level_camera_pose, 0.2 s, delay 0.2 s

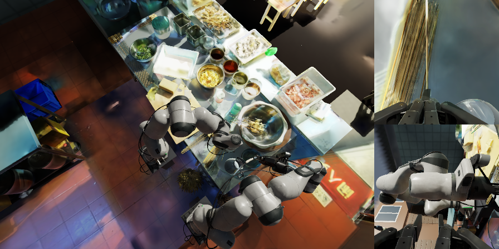R 443 1104 131, -92 0 39, 0 100 0, 30. L 304 1379 221, 1 100 -2, 94 -2 -33, 1. Camera 1440, 0 95 30, 100 0 0
R611776283408500539500600500030 L576845305501600498594498467001

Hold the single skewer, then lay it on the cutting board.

L567832309500600499599500487000
